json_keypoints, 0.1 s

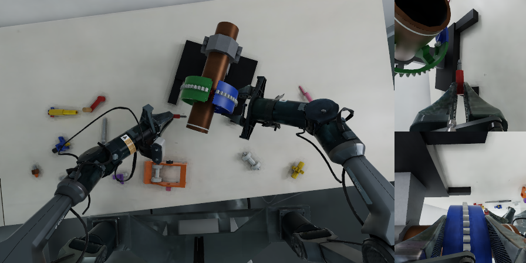R 377 -107 138, 25 74 -63, -94 34 2, 56. L 355 71 108, 49 -68 -55, -62 17 -77, 11. Camera 296 -17 696, 2 1 -100, -5 -100 -1
{"right": {"points": [346.7, -195.8, 212.8, 412.8, -120.4, 136.7, 341.5, -94.3, 138.6]}, "left": {"points": [296.3, 153.0, 173.8, 345.1, 73.8, 96.3, 364.4, 68.4, 120.3]}}

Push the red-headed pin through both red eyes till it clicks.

{"right": {"points": [346.8, -189.8, 220.7, 394.0, -113.4, 139.3, 361.8, -101.2, 139.3]}, "left": {"points": [296.3, 153.1, 173.6, 348.5, 73.1, 100.3, 360.9, 69.6, 115.7]}}
